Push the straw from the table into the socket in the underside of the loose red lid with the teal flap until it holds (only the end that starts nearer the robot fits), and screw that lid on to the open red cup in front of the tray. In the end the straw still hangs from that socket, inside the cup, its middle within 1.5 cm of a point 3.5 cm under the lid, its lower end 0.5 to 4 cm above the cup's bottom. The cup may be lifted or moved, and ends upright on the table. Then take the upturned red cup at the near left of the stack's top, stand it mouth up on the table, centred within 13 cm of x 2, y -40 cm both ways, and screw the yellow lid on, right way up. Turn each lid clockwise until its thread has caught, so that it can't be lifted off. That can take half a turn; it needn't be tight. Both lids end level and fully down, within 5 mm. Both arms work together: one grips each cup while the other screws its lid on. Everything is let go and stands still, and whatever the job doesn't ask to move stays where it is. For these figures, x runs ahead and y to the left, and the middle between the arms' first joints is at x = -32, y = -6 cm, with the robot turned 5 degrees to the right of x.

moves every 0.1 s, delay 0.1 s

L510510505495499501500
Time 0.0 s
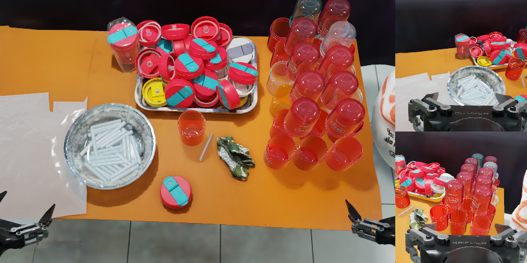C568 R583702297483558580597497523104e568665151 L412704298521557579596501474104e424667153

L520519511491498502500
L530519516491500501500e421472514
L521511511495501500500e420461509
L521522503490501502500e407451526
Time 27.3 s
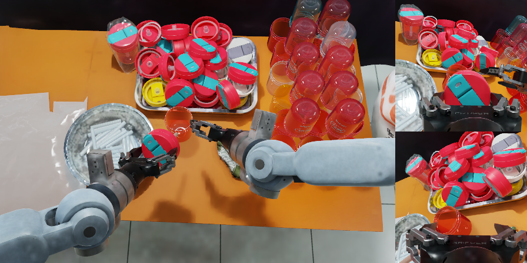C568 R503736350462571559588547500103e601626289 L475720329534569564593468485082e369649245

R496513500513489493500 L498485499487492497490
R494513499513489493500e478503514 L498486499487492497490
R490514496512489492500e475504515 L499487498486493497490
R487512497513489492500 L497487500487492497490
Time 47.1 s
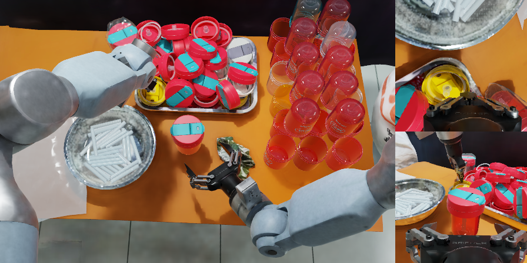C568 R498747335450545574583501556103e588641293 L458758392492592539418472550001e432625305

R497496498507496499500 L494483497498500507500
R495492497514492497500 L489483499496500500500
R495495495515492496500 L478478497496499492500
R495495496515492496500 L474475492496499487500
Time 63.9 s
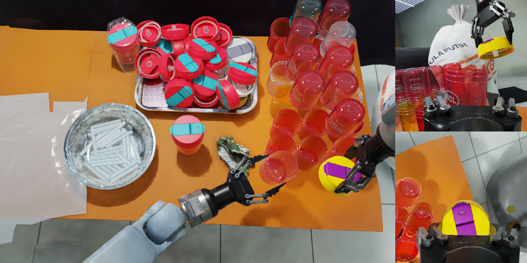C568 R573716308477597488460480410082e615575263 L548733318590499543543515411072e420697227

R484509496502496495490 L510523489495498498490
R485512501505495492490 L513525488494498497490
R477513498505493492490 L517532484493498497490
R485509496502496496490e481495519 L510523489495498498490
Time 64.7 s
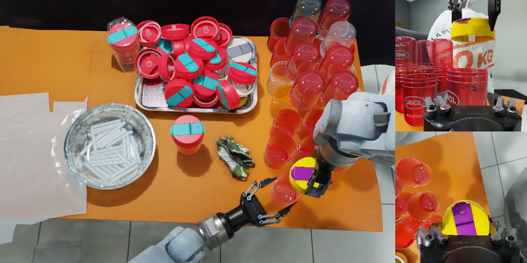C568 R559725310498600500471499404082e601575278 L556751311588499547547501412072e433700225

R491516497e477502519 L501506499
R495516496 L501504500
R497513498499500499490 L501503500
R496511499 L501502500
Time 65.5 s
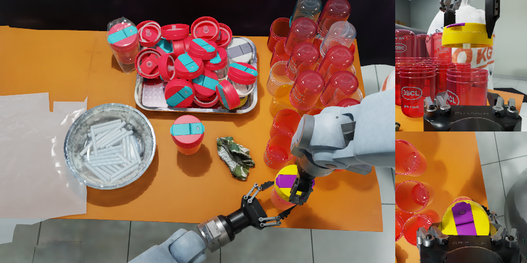C568 R553733309499600500473500404082e591578288 L556755310588499547547501412072e434700229

R499507499 L500502500
R498505499 L500503500
R499503499e491499505 L499503500
R500502500e492498504 L499503499
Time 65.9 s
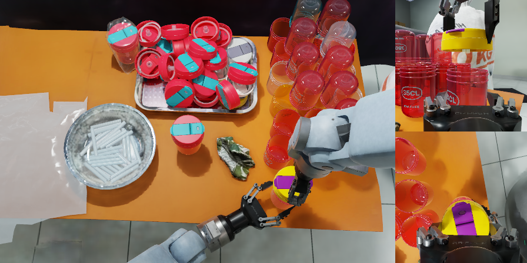C568 R553735309500600500473500404082e589579289 L556755311588499547547501412072e434700229

R502501500 L500502499
R502501500 L500502499
R502501500 L500502499
L499502499
L499502499
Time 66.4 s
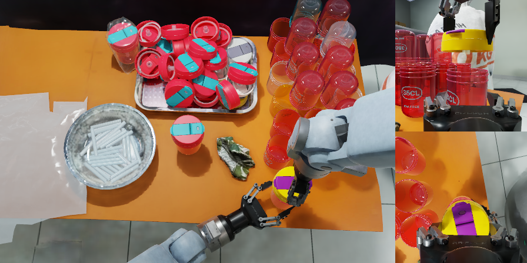C568 R553735309500600500473500404082e588579290 L556755311588499547547501412072e434700229

L500502499
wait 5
R501509500
R502516501
R503518499
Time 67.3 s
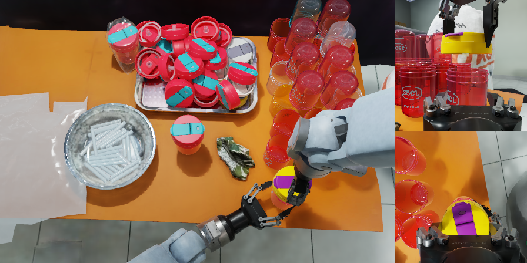C568 R553737309500600500473500404082e587580291 L556755311588499547547501412072e434700229

R502513499
R501510499
R500509499
R500508499 L500498499
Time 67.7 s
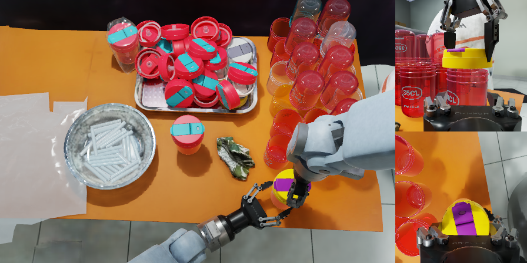C568 R554742309500600500473500404082e587584293 L556755311588499547547501412072e434700229

R500507499 L500496500e492499504
R498506498 L500495500e492498505
R498504499 L501493500
R498502500 L501490501
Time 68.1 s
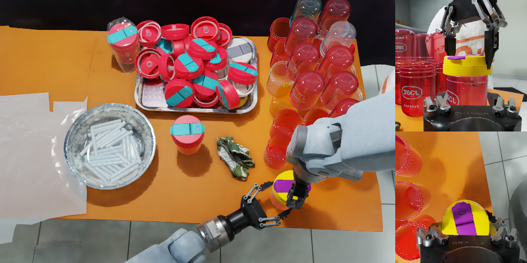C568 R554744309500600500473500404082e587586294 L556755310588500547547501412072e432700230

L501489501
R499500500500520500490 L501489501
R499500499500540500490 L502491501
R500501499500527500490 L503491501
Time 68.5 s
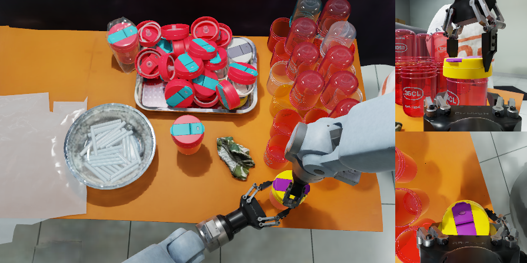C568 R554745309500600500454500411082e589587293 L556755310588501547547501412072e431699230

R500501499500506500490e502502500 L502492501
Re496498502 L502492501
L502492501
L502493500
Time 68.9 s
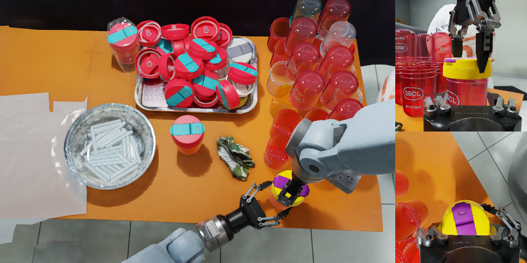C568 R554745309500600500441500419082e592589292 L555754311588501547547501412072e431699230

L502494500
L502495500
L502495500
L502495500
L502495500
L502496500
L502496500
L502496500
L501497500
L501497500
L501497500
L501497500
L501497500
L501498500
L501498500
L501498500
L501498500
L501498500
L501498500
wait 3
R500502499500522500490
R500502499500544500490
R500503500500551500490
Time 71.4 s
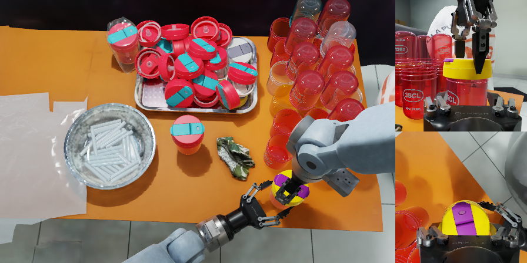C568 R554744309501600500425501434082e594590291 L556753310588500547547501412072e430699230

R500503500500551500490
R499502500501551500490 L499505501
R499502500501552501490 L499506501
R499502500501552501490 L499505500
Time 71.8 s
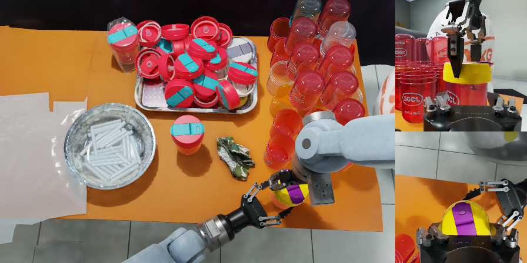C568 R554744308501600500400501505082e602596287 L556752311588499547547501412072e430699230

R499503500500551500490 L498505500
R499502500500551500490 L498505500
R499502500500551501490e521524484 L498504500
R499502500500551501490e521526482 L498504500
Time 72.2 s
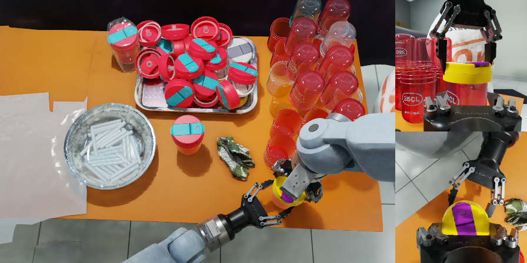C568 R554744308501600499431501573082e609603282 L556752311588499547547501412072e431699230

R499502499500552500490 L498504500
R499497500501530500490 L498504501
R500491500501507501490 L498503501
R499492501 L497505501
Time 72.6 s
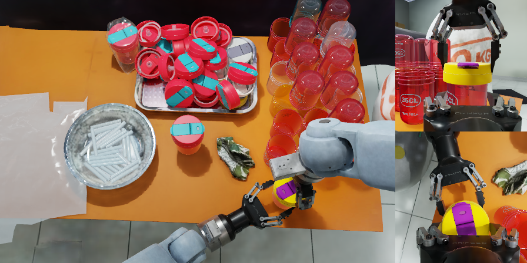C568 R554744308500600499479501598082e615610277 L557751310588498547547501412072e431699230

R498496501e498493502 L496508501
R498499500e497495504 L496510500
R498498500 L496509500
R498498500 L496508500
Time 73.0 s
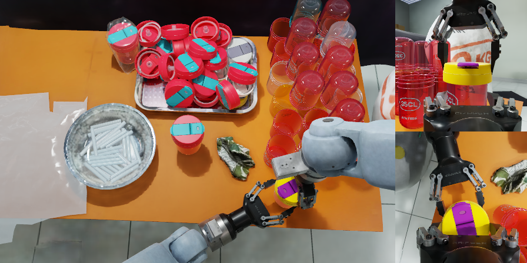C568 R555743308500600500479500598082e615608276 L557750310588497547547501412072e431699230

R497498500 L496507500
R497498500 L496507500
R498499500 L496508500
R498499500 L496508500
R498499500 L496508500
L496508499
L496509499
L497509499
R499500500500500500519 L497509499
R499500500500500500519 L497509499
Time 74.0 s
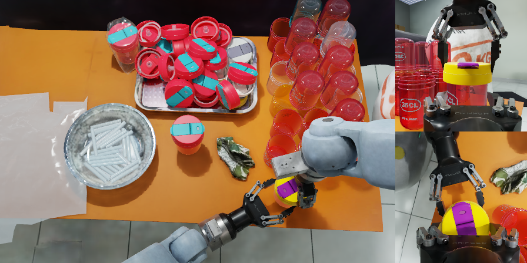C568 R554742308500600500479500598083e615608276 L557750311588497547547501412072e431699230

R501501500500500499515 L497506499
R505502500 L501497499
R504502500 L502496500
R504502500 L501497500
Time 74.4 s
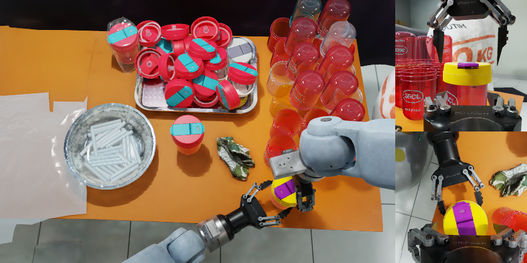C568 R553742308499600500479500598100e615608277 L556753311588500547547501412072e431699230

R503502500 L501498500
R502486499 L501501500
R502470499 L501505500
R500469502 L500506500
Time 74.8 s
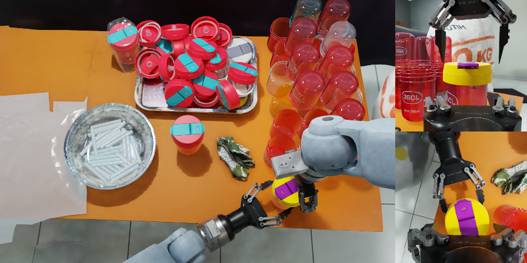C568 R554739307501600499479501598100e616606276 L556753310588499547547501412072e431699230

R506471498 L499507500
R514471492e511474479 L500507500
R512475494e508476482 L500507500
R514476492 L499506500499499501527
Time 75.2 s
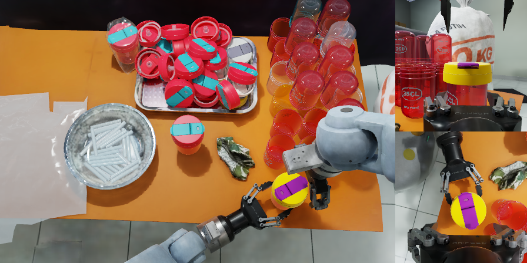C568 R558727306500600500479500598100e620598269 L556755310588498547547501412072e433700231

R519475489 L499505500499499501527
R517478491 L499503499500500500522e498499505
R507488496 L499502500500500500507e498499506
R500496498e500494497 L499503500
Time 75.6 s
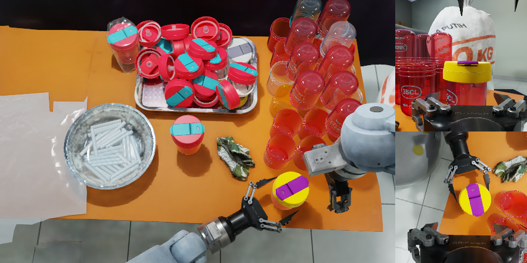C568 R564719303501600500479500598100e624593259 L557755310588498548548500412098e432700231

Re497493501 L486500494
L473498486
L477499488
L481493493
